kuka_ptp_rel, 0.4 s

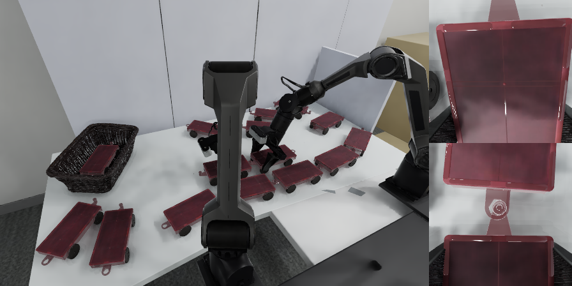R joints 40 121 -73 31 34 -73, 291 29 32, 0 42 -91, 100 -3 -1, 74. L joints -27 114 -67 -1 52 -107, 298 158 38, -9 3 -100, 99 -12 -9, 74. Camera -229 435 569, 74 -33 -58, -41 -91 0

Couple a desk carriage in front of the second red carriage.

R: GRIP(62.1)
L: PTP_REL {A1 -0.18, A2 -0.21, A3 0.31, A4 0.05, A5 -0.21, A6 -0.26}
L: GRIP(62.3)
